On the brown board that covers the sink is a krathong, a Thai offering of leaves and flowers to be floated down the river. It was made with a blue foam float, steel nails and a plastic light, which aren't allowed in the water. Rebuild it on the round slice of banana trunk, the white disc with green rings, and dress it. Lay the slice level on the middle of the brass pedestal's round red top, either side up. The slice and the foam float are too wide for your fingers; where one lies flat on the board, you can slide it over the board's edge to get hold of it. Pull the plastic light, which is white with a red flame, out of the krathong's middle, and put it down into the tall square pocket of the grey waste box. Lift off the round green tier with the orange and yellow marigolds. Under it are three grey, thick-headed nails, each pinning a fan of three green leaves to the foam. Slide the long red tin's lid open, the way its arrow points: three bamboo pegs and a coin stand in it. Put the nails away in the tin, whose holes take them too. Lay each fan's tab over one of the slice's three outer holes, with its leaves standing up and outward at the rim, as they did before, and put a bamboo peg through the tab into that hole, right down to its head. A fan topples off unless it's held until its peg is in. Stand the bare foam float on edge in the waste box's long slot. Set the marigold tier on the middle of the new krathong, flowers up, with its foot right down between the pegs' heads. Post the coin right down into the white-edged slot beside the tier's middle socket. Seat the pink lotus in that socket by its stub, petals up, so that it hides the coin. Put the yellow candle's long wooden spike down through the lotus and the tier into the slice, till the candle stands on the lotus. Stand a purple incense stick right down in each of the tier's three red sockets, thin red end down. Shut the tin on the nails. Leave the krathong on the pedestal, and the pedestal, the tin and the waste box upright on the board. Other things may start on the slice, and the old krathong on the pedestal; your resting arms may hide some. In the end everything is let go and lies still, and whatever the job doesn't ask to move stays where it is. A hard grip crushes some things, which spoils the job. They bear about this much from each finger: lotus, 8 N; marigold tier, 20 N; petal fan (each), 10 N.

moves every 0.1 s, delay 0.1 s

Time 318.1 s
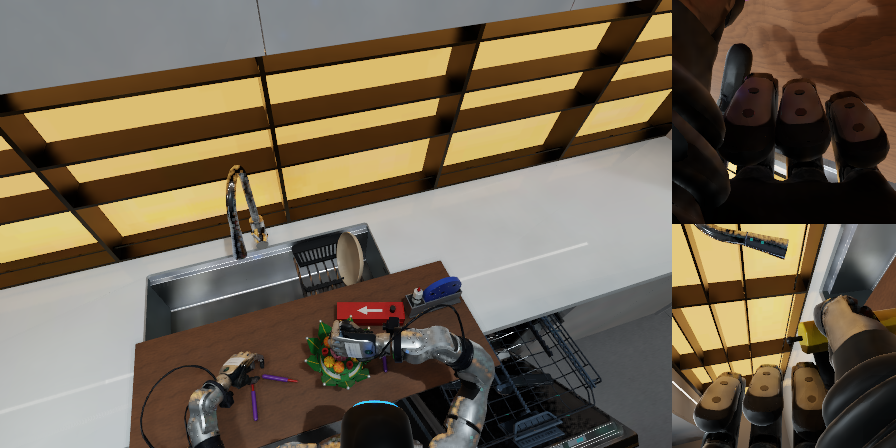C551 R498687323462549579589497545014e572692303 L445747315553584492517499599022e439725252

R501508500
R501507499
R501508499500500501490
R501508499
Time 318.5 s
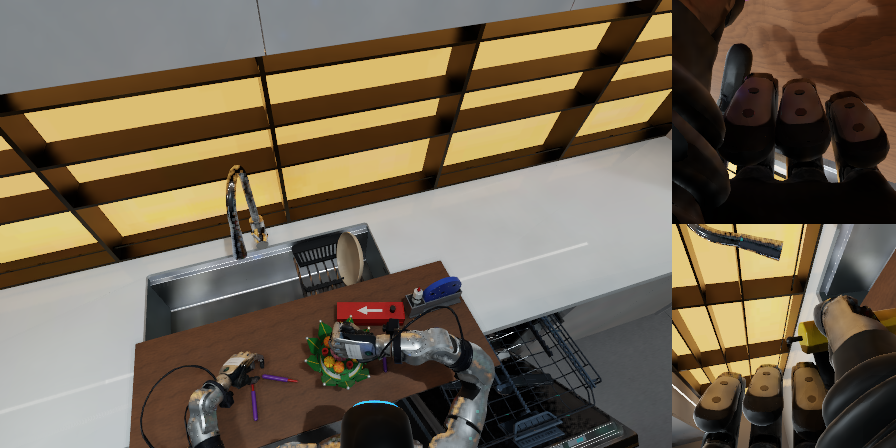C551 R498689323462549579589497545014e573694303 L445747315553584492517499599022e439725252

R501506499
R501504499
R501502499
hold
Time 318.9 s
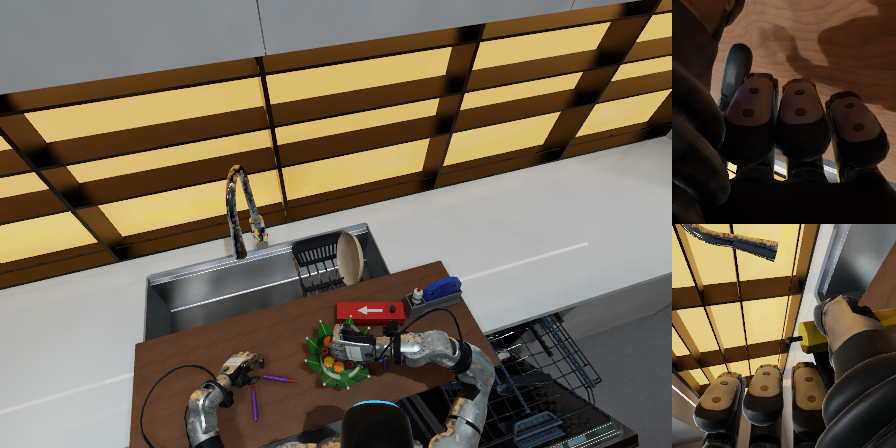C551 R498692323462549579589497545014e573696303 L445747315553584492517499599022e439725252

hold
hold
R500500500
R500500500
R500501499
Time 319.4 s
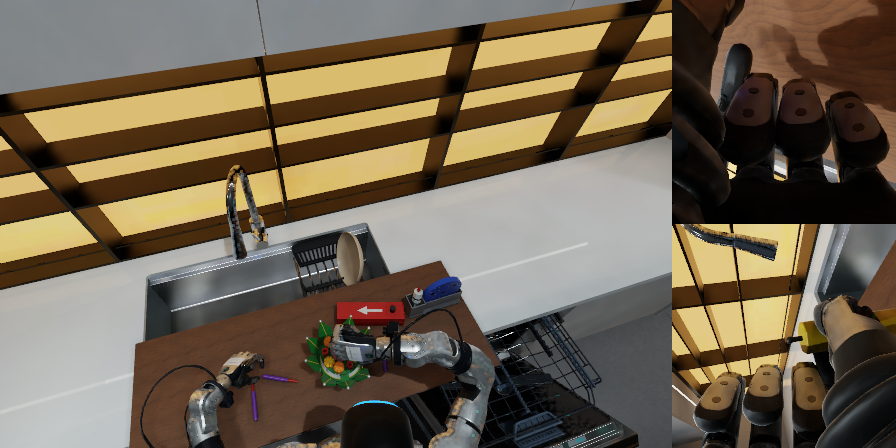C551 R498692323462549579589497545014e573696303 L445747315553584492517499599022e439725252

R499503499
R499505499
R499506500
R499507500
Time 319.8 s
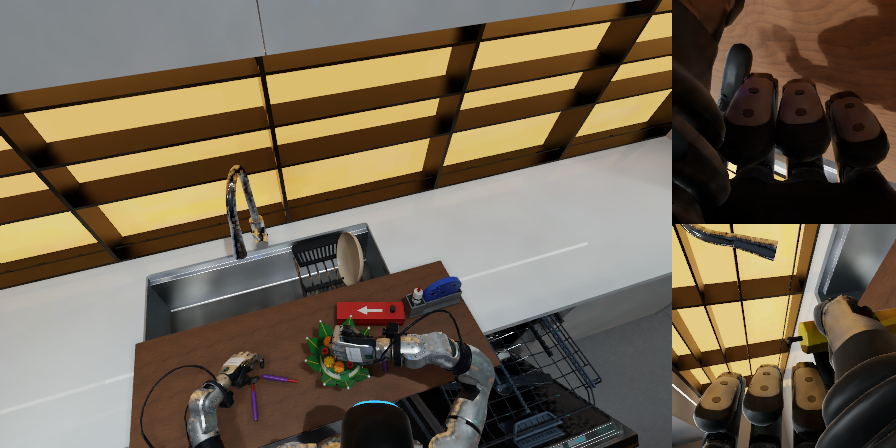C551 R498693323462549579589497545014e573697303 L445747315553584492517499599022e439725252

R499507500
R499508499
R499509499
R499509499
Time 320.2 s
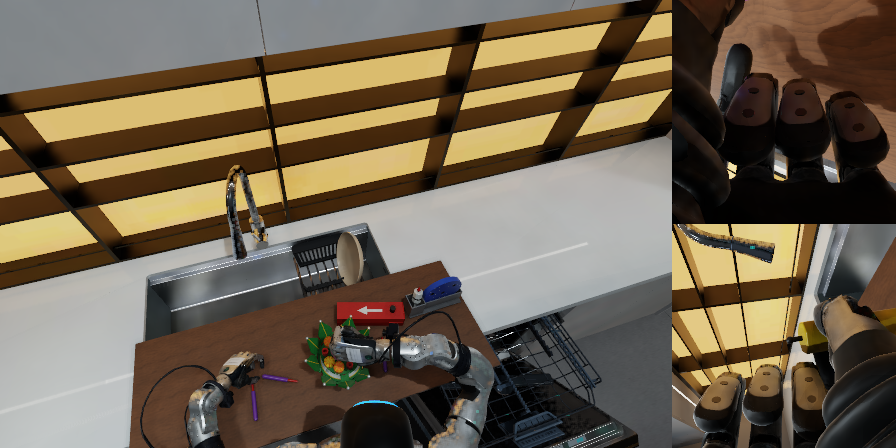C551 R498695323462548579590498544014e574699303 L445747315553584492517499599022e439725252

R499509499
R499507500
R499506500
R499504500
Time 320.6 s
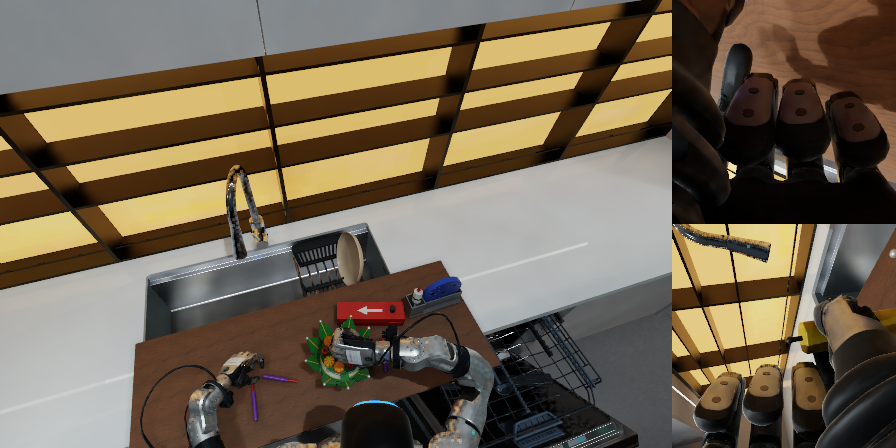C551 R498697323462548579589498545014e574701302 L445747315553584492517499599022e439725252

R499503500
R499503499
R499503499
R500502500
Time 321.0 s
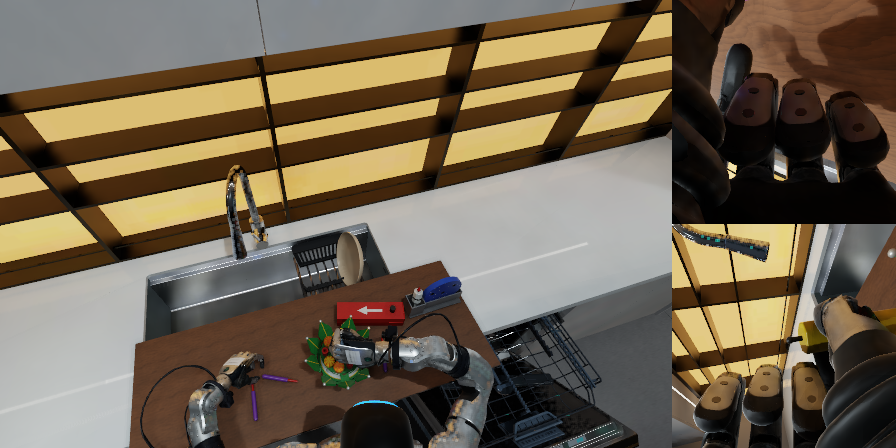C551 R498697323462548579589498545014e574701302 L445747315553584492517499599022e439725252

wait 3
R500501499
hold
R500502498
R500503498
